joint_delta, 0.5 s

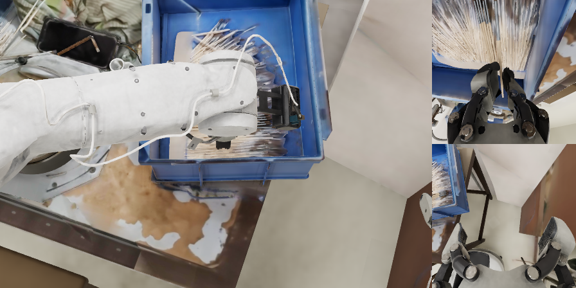R joints -68 -40 80 -134 -50 31 76, 455 -249 290, 79 11 -60, 14 -99 1, 120. L joints -10 -69 19 -76 10 -11 -67, 508 124 137, 19 7 -98, -92 -35 -20, 3. Camera 179 22 1008, 32 11 -94, 33 -95 0

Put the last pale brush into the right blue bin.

L552458519597532507546497
